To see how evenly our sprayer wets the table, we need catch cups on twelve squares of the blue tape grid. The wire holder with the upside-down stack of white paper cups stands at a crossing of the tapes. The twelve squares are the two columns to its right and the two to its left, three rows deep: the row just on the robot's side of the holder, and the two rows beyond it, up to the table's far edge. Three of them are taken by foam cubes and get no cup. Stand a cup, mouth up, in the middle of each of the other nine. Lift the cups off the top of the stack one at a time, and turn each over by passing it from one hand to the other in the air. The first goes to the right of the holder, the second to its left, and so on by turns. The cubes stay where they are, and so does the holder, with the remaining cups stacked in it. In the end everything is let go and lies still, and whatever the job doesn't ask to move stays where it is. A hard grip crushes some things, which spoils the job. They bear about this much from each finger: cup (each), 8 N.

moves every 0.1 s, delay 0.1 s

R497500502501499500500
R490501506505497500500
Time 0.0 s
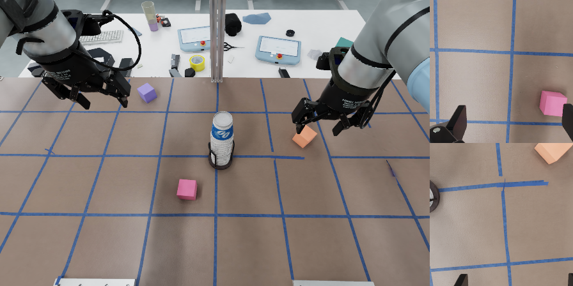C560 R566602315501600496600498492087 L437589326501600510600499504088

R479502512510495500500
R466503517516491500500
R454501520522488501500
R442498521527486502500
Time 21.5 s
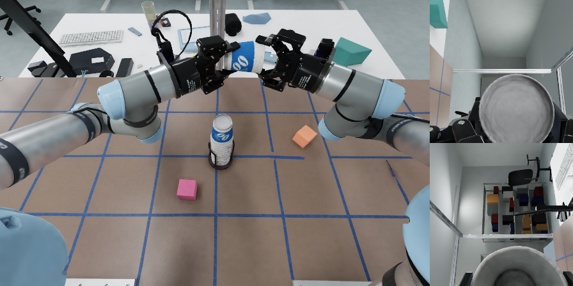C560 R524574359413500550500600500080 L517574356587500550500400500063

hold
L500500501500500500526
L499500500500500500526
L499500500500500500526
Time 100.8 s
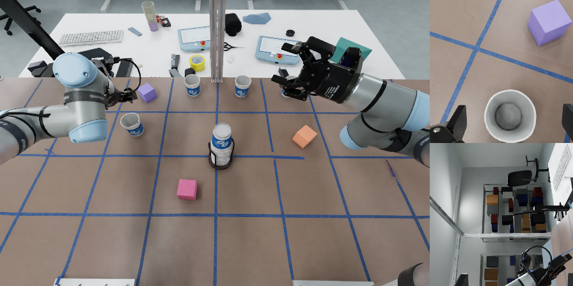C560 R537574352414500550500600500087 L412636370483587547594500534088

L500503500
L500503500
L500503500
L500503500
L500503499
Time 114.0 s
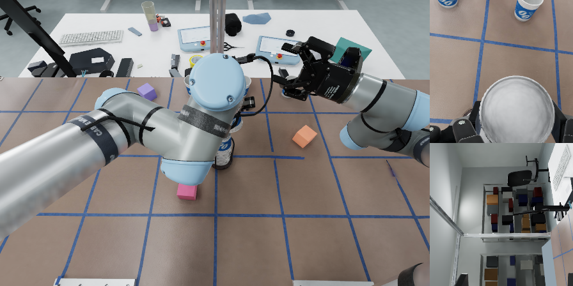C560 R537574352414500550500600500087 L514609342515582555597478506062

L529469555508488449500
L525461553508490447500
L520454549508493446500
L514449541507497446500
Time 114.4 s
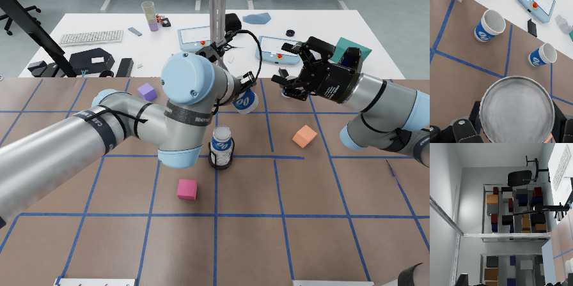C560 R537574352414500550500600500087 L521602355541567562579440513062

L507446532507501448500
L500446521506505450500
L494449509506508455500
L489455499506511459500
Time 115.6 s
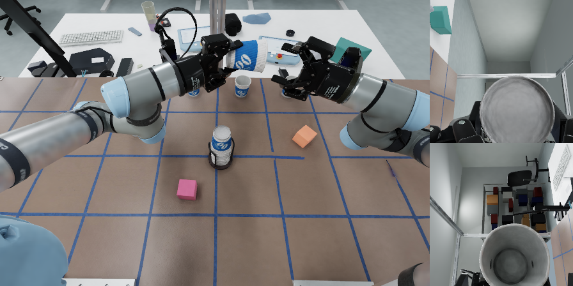C560 R537574352414500550500600500087 L519574357585502552502400500062

L497502497
L498503499
L499503500
L499503501
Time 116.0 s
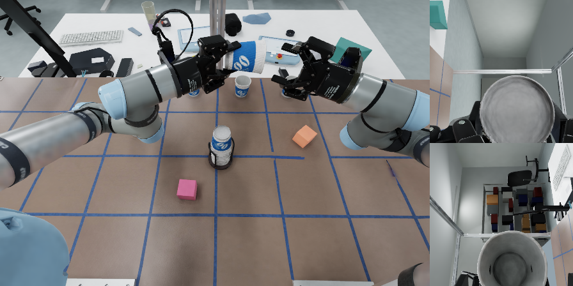C560 R537574352414500550500600500087 L518574356586500550500400500062

L499503501
L499502501
hold
hold
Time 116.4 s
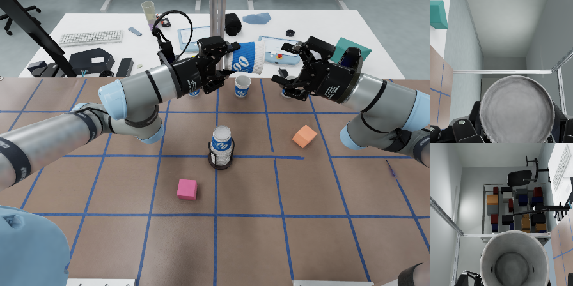C560 R537574352414500550500600500087 L518575356586500550500400500062

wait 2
R486500509
R459501524
R444501531
R450501527
R463501519
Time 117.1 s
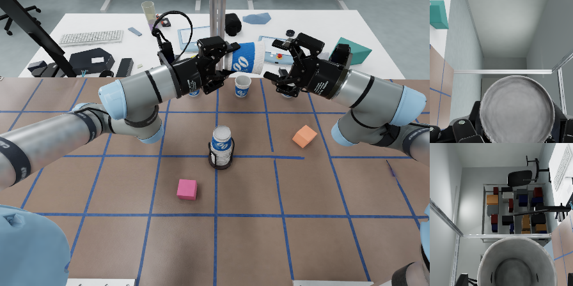C560 R531574356414500550500600500087 L517575356586500550500400500062

R478501511
R489501506
R495501502
hold
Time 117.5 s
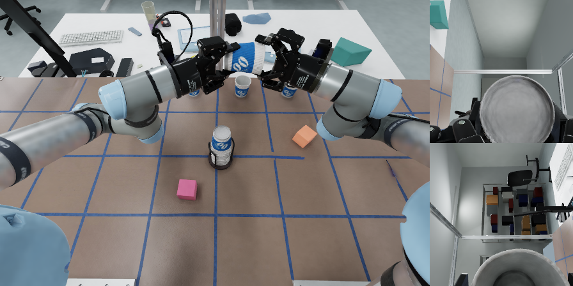C560 R523574360414500550500600500087 L517575356586500550500400500062

R503500499
R505500498
R505500498
R504500498
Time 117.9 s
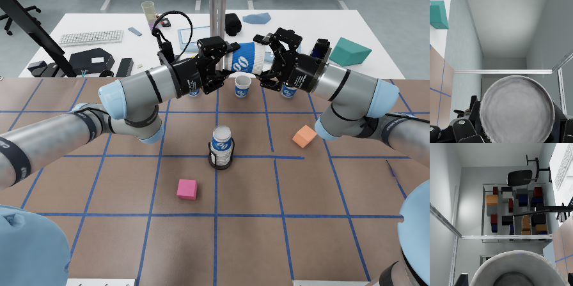C560 R523575361414500550500600500087 L517575356586500550500400500062

R503499498
R501498499
hold
hold
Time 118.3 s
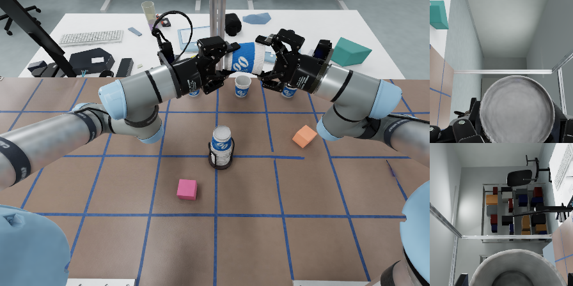C560 R524575360414500550500600499087 L517575356586500550500400500062

hold
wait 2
R499500500500500500492
R499500500500500500492
R499501500500500500492
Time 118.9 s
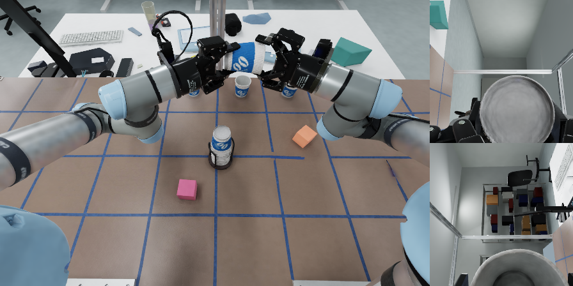C560 R524574360414500550500600500087 L517575356586500550500400500062

hold
hold
hold
hold
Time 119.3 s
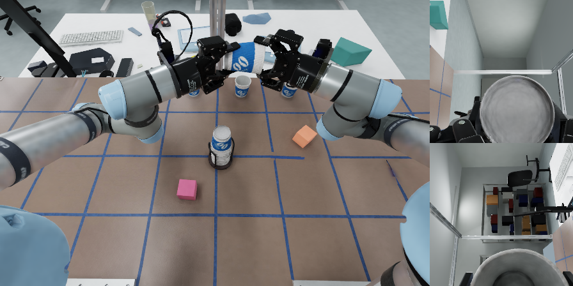C560 R523574360414500550500600500080 L517575357586500550500400500062

L500500499500500500526
L500500499500500500526
L500500499500500500526
L500500499500500500526
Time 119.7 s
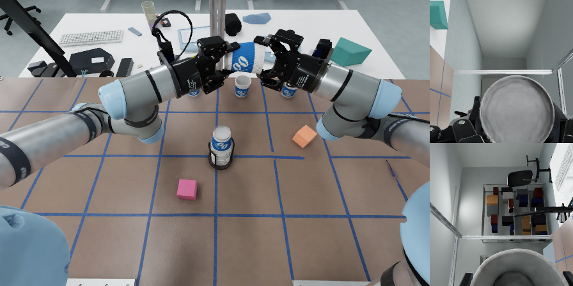C560 R523574360414500550500600500080 L517575356586500550500400500068

L500501500500500500513
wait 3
L487500501
L455500501
L416499497
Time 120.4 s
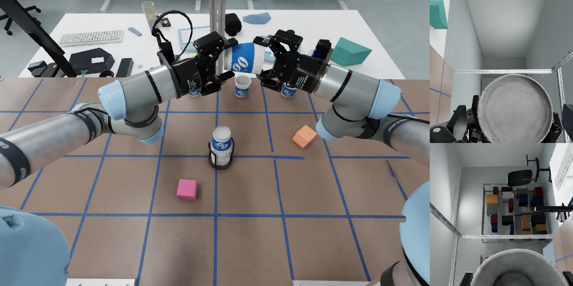C560 R523575360414500550500600500080 L517575356587500550500400500088

L383497490
L400498489
L399498483
L418499482
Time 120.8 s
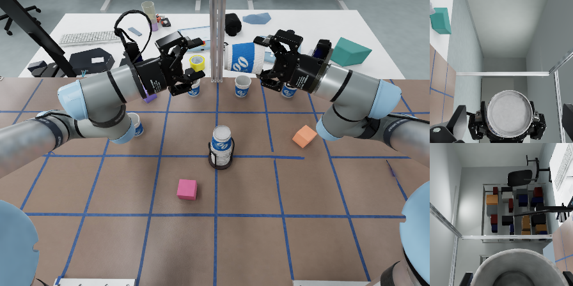C560 R523575360414500550500600500080 L495575356587500550500400500088

L441499486
L462499490
L479499494
L490499497
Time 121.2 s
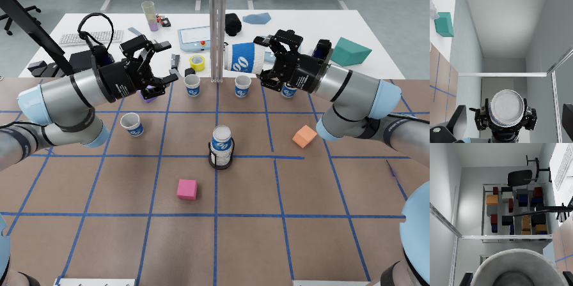C560 R523575360414500550500600500080 L479574352587500550500400500088

L495499499
L498499500
hold
hold
